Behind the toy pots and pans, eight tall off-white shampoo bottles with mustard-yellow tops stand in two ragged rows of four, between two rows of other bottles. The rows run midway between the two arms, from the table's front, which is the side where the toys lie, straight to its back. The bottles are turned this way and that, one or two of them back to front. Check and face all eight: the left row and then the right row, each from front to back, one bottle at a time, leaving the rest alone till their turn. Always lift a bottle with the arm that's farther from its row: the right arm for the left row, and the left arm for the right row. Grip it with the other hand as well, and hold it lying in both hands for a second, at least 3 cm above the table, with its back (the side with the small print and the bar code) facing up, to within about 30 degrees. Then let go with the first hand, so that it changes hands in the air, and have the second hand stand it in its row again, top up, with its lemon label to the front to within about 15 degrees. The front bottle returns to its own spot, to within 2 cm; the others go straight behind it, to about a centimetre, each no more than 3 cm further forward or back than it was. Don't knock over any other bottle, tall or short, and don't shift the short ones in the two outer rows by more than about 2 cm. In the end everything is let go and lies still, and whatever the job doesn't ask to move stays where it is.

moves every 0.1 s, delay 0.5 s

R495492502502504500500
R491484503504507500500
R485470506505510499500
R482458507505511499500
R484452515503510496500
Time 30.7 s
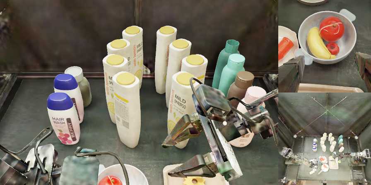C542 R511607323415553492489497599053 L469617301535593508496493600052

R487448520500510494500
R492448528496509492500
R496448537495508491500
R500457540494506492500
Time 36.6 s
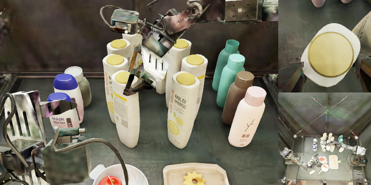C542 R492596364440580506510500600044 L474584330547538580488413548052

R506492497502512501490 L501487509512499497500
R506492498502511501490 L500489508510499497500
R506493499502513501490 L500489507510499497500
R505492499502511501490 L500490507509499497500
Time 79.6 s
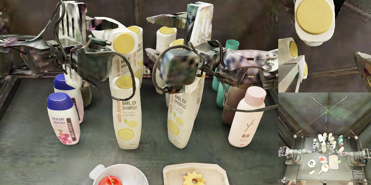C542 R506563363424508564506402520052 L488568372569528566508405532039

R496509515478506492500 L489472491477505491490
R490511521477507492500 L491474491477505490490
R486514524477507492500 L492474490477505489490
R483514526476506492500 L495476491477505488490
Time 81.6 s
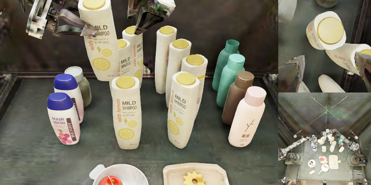C542 R495578399448586499474485595052 L482566373590543502507481598039

R501502505496499501500 L514524505492497499490
R500499503 L514527504494497499490
R499500502 L516534501494498499490
R500500503 L514525498495499499490
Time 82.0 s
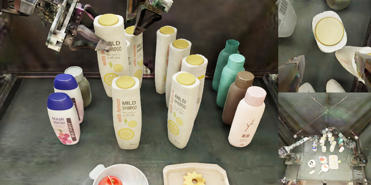C542 R495581401449585486470498595052 L487577376590543496508493599039

R500501503 L509522496495499499490
R500500502 L505518497496499498490
L503518498497498498490
L503515498497498498490
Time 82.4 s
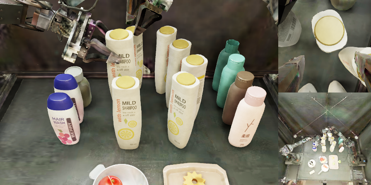C542 R495581401449584483469500595052 L491588379590544496506497600039

L503511498497498498490
L503509497497499498490
L503508497497499498490
L503506497497499498490
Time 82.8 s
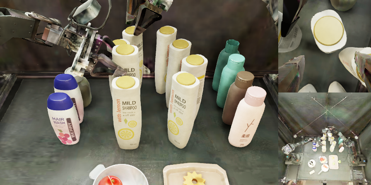C542 R495581402448584483469501595052 L493596379589544495506498600039

L502506497497499499490
L502506496497499499490
L502504496497499498490
L502501496497499498490
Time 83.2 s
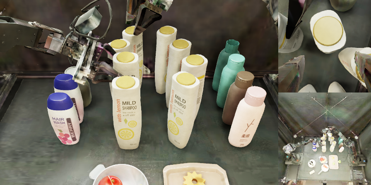C542 R495581402448584483470501595052 L493600379590544496506498600039

L502499496497499498490
L503498496497499498490
L502498496497499498490
L502498496
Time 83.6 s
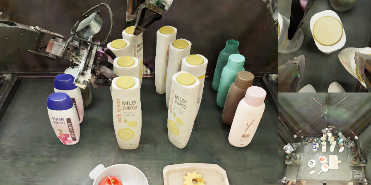C542 R495581402448584483470501595052 L493603379589545495506499600039

L502498497
L502498498
hold
hold
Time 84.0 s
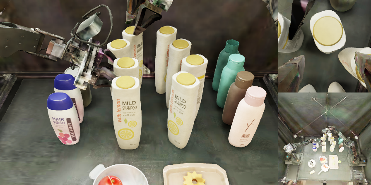C542 R495581402448584483470501595052 L493603379590544496505500600039

hold
hold
hold
L500502500
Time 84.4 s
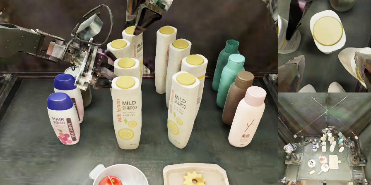C542 R495581402448584483470501595052 L494603378590543495505501600039

L500504500
L500504500
L500502500
L499502500
hold
L500501500500500501514
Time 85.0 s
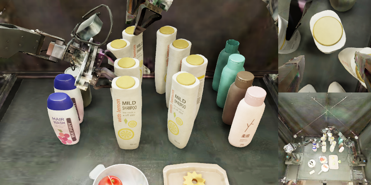C542 R495581402448584483470501595052 L494603378590543495505501600039

L500500500500500501508
L497498501500500501506
L495497501
L493495502
L491493502
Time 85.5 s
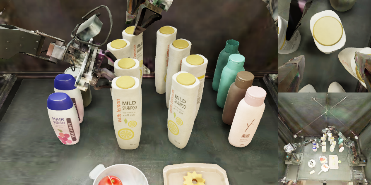C542 R495581402448584483470501595052 L494603378590542495505501600039

L489493504
L489493504
L490494504
L493496503
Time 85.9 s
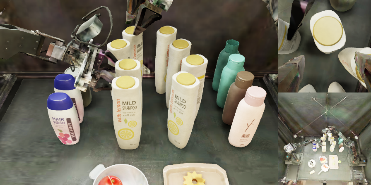C542 R495581402448584483470501595052 L493603377590543494506502600046

L495498503
L497499503
L497499503
L497499503
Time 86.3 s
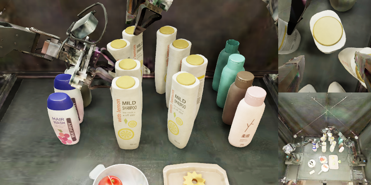C542 R495581402448584483470501595052 L491601377590543494506502600046

L497499503
L498498503
L499499502
hold
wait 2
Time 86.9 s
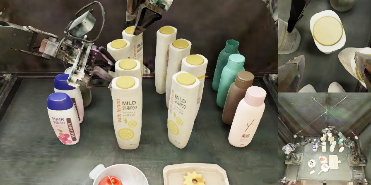C542 R495581402448584483470501595052 L490601377590543494506501600046

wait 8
R491513498 L492492500
R483524495 L483484501
R478531492500501500500 L477481501502499501505
R476533489 L475482502504498502505
R479528489 L478484500506498503500
R483525491 L481486499506498504500
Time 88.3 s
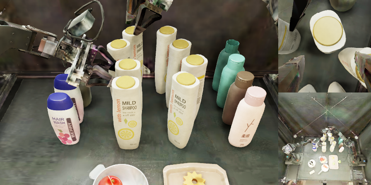C542 R494581402448583483470500595052 L489600378590543495505501600046

R488520494 L484488499507498505500
R490517494 L486489500508497506500
R493511494 L489489500508497506500
R495508494 L492489499509498506500
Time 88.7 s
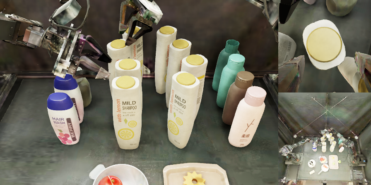C542 R488590401447583485472500596052 L481592378590544498503498600050

R497506495 L496490497510498506500
R497506496 L498488498510498505500
R497505496 L499487498511498504500
R497505496 L500488500511498504500
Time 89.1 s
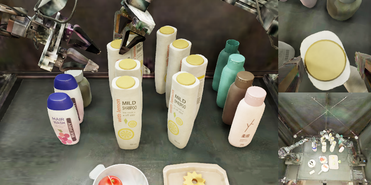C542 R485594400447583485472500596052 L476587378587549505500490599050

R498503496500499500460 L501488500511498504500
R499501498500499500460 L501488500511499504500
R500501499500500500462 L502488500511499504500
R500501499500500500463 L502489500511498504500
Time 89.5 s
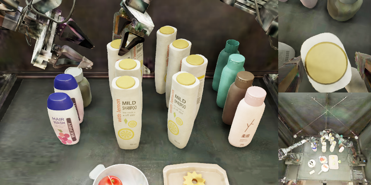C542 R485595400447583484472500596052 L474583377583554513498479598050

R500500499500500500463 L503489501512498503500
R500500499500500500463 L504489501512499503500
R500495499 L504489501512499503500
R501489500 L504489501512499503500
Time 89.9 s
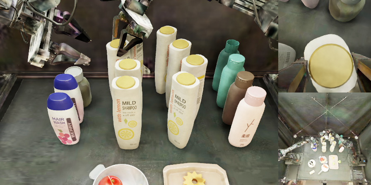C542 R484596399447583484471500596039 L473579376580556521497468595050

R501478499 L505489501512500503500
R500467501 L505489501512500502500
R502457497 L505490501511500502500
R506453492501503502490 L505491500511500502500
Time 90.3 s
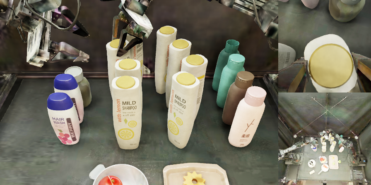C542 R484596399447583484471500596039 L473576376577556530496457590050

R507457491501503502490 L505492501509500501500
R510452492503504504490 L506493500509500501500
R514442493505504506490 L506493500508500501500
R517438494506505506490 L506493499508500501500
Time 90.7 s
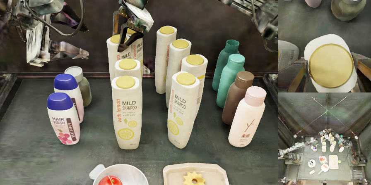C542 R485589398449584483471502596039 L473574375575555537497447585050

R519442494506506505490 L506494499508500501500
R520444494508506505490 L505494499509500501500
R520444495509506505490 L506495499509500502500
R519447491510506505490 L505495499509500502500
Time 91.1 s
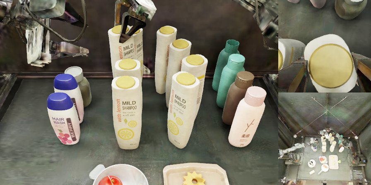C542 R488580396449585485474502597039 L473572375573553543497439580050

R519448487511505505490 L506496499509500502500
R515454486510504505490 L506497499508500502500
R514456483512505505490 L506498498509500502500
R514457481514506505490 L506499498510500503500
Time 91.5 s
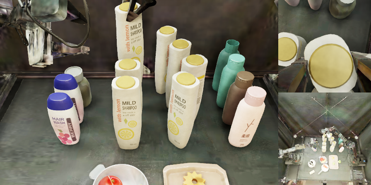C542 R494565394446584494480494598039 L473570375572550549496433574050

R510465484511504505490 L506502498508501503500
R507469482512504506490 L506504498508500503500
R507471481514505506490 L506504498509499503500
R504471480519506508490 L507504496511499504500
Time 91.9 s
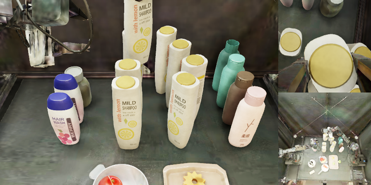C542 R498553390444583506485483597039 L474567375570546554496426567050

R500475478521505508490 L507505496512499504500
R496483482522504509490 L507505496512499503500
R495488486523504509490 L507505497513499503500
R493494490523504510490 L507505496513499503500
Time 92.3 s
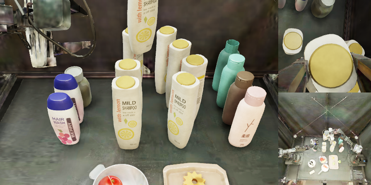C542 R501545384443579521491468594039 L474566375569541560495420560050

R492496492524503511490 L507505496513499503500
R490500494524501511490 L506505496513499503500
R490504495524500510490 L506505496512499503500
R490506496523498509490 L506505496512499502500
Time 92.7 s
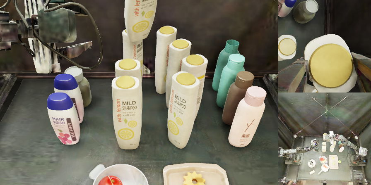C542 R499542376438567541497446584039 L475565374567534566495413549050

R490509497523497509490 L506505496512499502500
R491510498522496508490 L506505496511499502500
R491511498521494507490 L506504496510499502500
R491511499519493505490 L505505496509500502500
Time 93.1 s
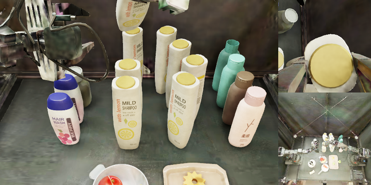C542 R496546372434548557506427568039 L476565373564525572495407536050

R492512500518492504490 L505504496508500501500
R493511501516493503490 L504505497505500501500
R493511503514493502490 L505505497503501502500
R495509507511496501490 L505505497
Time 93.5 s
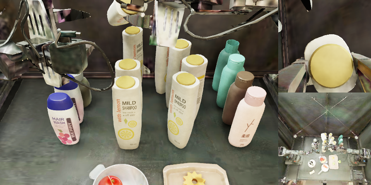C542 R493553371429531564511416553039 L476565373563517576495404526050

R497508509510497500490 L504505497
R497507509509498500490 L504505497
R497506509508498501490 L504504498
R497505509507498501490 L502502499
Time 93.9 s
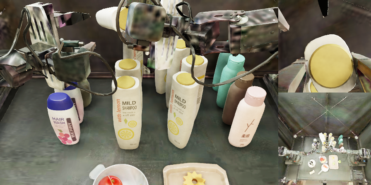C542 R490559368421515559512409539039 L476565372562512578494402520050

R498505509507498501490
R498505509507498501490
R498504508506499501490
R499500509505501501490
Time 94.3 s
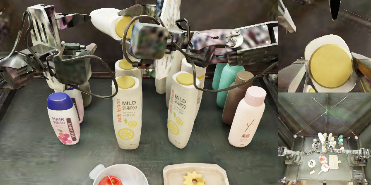C542 R489563369418510556511406533039 L477566372562512577496402519050

R499498509503502501490
R500496509502502502490
R500497509
R500496509502502501490
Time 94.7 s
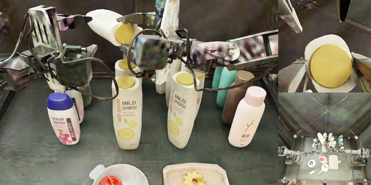C542 R489565369415507553510405529039 L477566372562512577496402519050

R500497508
R499496504
R499495502
R498495500
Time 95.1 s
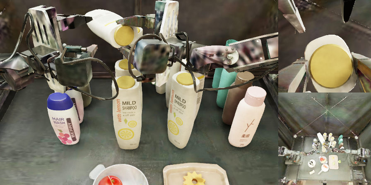C542 R488566369415506552510404527039 L477566372562512577496402519050

R499495501
R499497500
hold
hold
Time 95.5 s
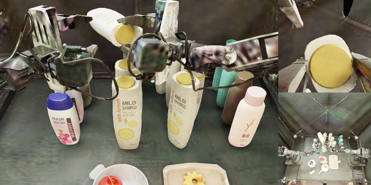C542 R489566371416506554510404526039 L477566372562512577496402519050

hold
hold
hold
L508501506499500500500
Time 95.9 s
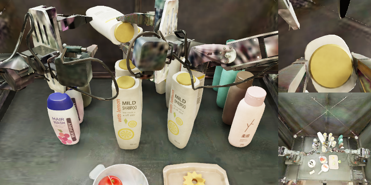C542 R488565371416505554511404526039 L477566372563512577496402519050

L515500512498500500500
L513499512
L512496513498499499500
L512496512
L512496512498500499500
L510496511
L508495510
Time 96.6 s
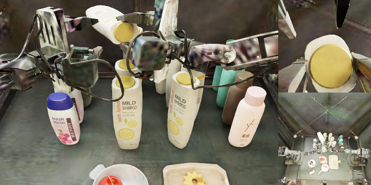C542 R488565371416505554511404526039 L481568374563514576498402520050

L507495509
L506495507
L506495507
L507496507
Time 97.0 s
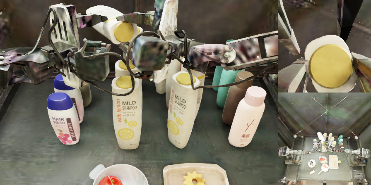C542 R488565371416505554511404526039 L485568377563516576498403522050

L505496506
L502496505
L501496503
L500496503
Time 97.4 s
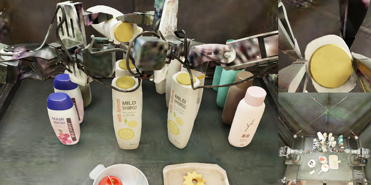C542 R488565371416505554511404526039 L487568379563516576498402522051

L500496502
L500496502
L500497502
L500497502500499499460
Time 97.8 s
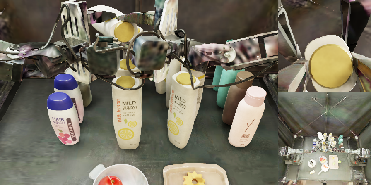C542 R489565372416505554511404526039 L488568380563516576498402522051

L500498501500499500460
L500500500499500500460
L499500500500500500460
L500500500500500500461
hold
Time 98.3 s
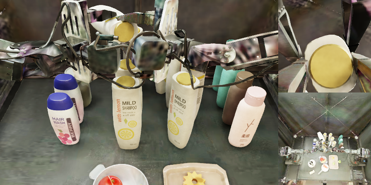C542 R488565372416505554511404526039 L488567380563515576497402522046

hold
hold
hold
hold
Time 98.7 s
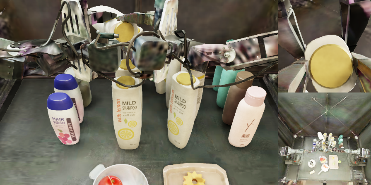C542 R488565372416505554511404526039 L488567380563516576497403522040

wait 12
R500499500500500501515
R501500499500500500515
R501500500500500500513
R500504500
R500504500 L499498500
R500504499 L499498500
R500503499
R503505500
R506508502
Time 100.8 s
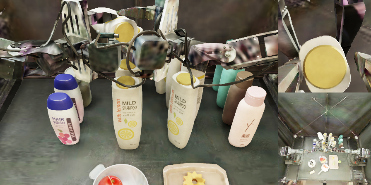C542 R489564372416504554511404524052 L488568380563516576497403524040

R515510505 L497502498498499501490
R524511508 L494506495495498502490
R534510507 L492503495491498501490
R541508503 L492498495488499500490
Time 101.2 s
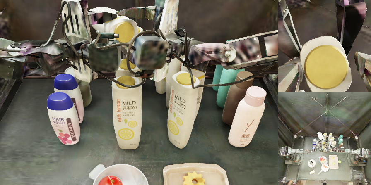C542 R489564372416504554511404525052 L488568380563516576497403523040

R531507501 L495494495490500499490
R525507503496504501500 L497485497487501497490
R523506506491507504500 L496480499483502496490
R521505508487511506500 L495474502479502495490
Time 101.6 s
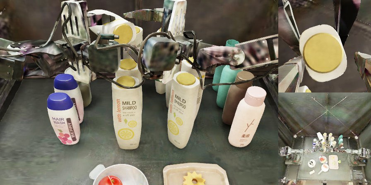C542 R495566372415504553512404526053 L486570380560521577499404527040

R517506509485513507500 L495471504478502493490
R511508508484513507500 L497470503478503491490
R507507507484513507500 L499470503479504490490
R502502508484514508500 L501470503480504489490
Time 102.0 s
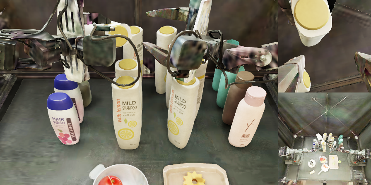C542 R505564372417503556517406529053 L484569379560534573502409541040

R498503508484515507500 L503469504480504487490
R494505508484515506500 L504471504480505487490
R493505508484514506500 L505472505481505486490
R491505507484514506500 L506477506481506486490
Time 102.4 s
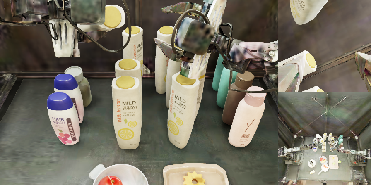C542 R510564376426506567530414540053 L482564382562547563500419559040

R490504507484514506500 L507482507481506486490
R488505505484514505500 L508489508480506486490
R488504505484515505500 L509493509480506486490
R488504505484515505500 L512500510480506487490
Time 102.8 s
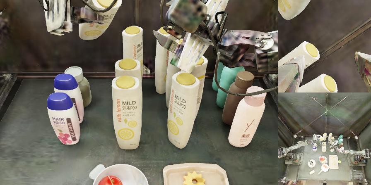C542 R510562379440513579550429549053 L481557385569555547497437578040

R487504505484514505500 L514505510479507488490
R487504505484514505500 L517512510479507489490
R487503504484514505500 L518515511480507489490
R489503504485513505500 L519520510481507490490
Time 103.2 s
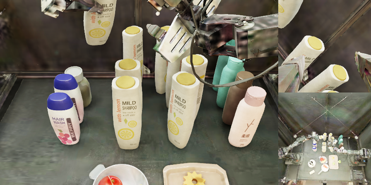C542 R508562382454524585566445551053 L481556388578556529498455589039

R490503505486513505500 L520523509482507491490
R492503505490509503500 L516513507488504493490
R495503506491508502500 L515514505490503493490
R495503507490509503500 L516518505491504493490
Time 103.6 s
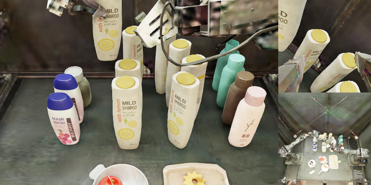C542 R505561384467538587579461547053 L485564391584554509504477597039

R496503507491509502500 L515521505491504494490
R496504508491509503500 L512525505493503495490
R496504507490510504500 L512527503495502496490
R497504507490510504500 L511527502496501496490
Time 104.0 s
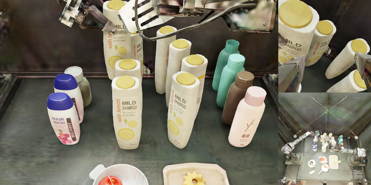C542 R502561384475549584587474541053 L489575393586551494511492599039

R498503507491509504500 L508525501496500497490
R499504506492508503500 L506519501497499496490
R499504505493507503500 L505515501498498496490
R499504506494506502500 L504510501498498497490
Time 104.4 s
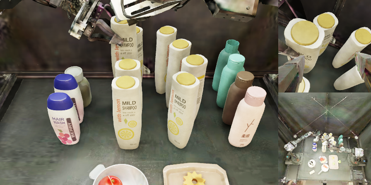C542 R501560384482558579593484533053 L492586395586549486518498598039

R499504506496504501500 L504507501498497497490
R499504506497504501500 L504504501498497497490
R499504505497504501500 L504503501498498496490
R499505505496504501500 L504502501498498497490
